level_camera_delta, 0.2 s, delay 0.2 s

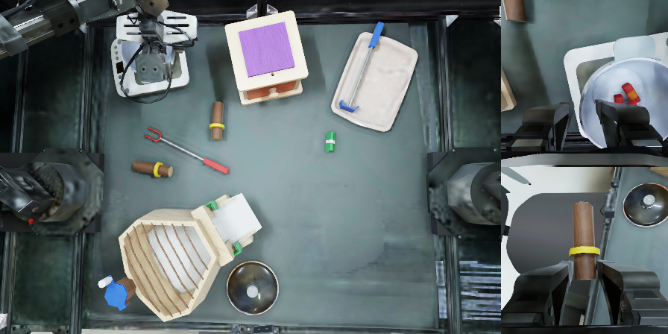R 160 492 -299, -44 84 -32, -19 26 95, 25. L -196 622 320, -4 100 -1, -100 -4 -1, 25. Camera 702, -3 100 9, 100 3 0

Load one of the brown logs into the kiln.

R499496501499501500476 L513444489501495498527
